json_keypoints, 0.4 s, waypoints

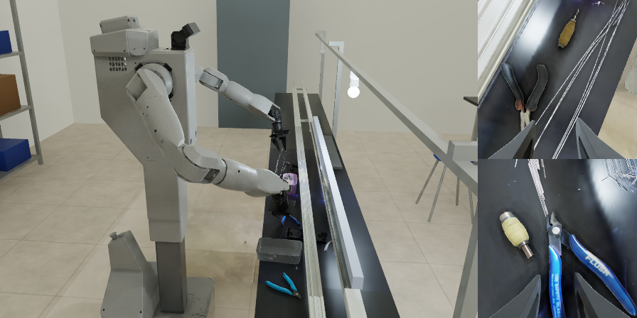R 551 -157 22, 15 51 -85, 96 -27 0, 32. L 551 503 109, 22 -49 -85, -92 -40 -1, 37. Base. Head 0 57. Camera 489 -1790 880, -8 94 -34, 100 8 0
{"right": {"points": [533.8, -218.5, 124.1, 526.5, -150.5, 22.2, 576.4, -164.5, 22.4]}, "left": {"points": [524.1, 561.3, 210.4, 524.4, 491.7, 108.6, 576.6, 514.5, 109.1]}, "base": [0.0, 0.0, 0.000], "head": [0.000, 1.001]}

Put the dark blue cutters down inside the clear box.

{"right": {"points": [533.6, -218.9, 117.7, 527.4, -151.1, 15.7, 575.1, -164.5, 16.0]}, "left": {"points": [523.9, 561.4, 210.0, 523.8, 491.4, 108.3, 576.9, 514.6, 108.8]}, "base": [-0.1, -0.1, 0.000]}
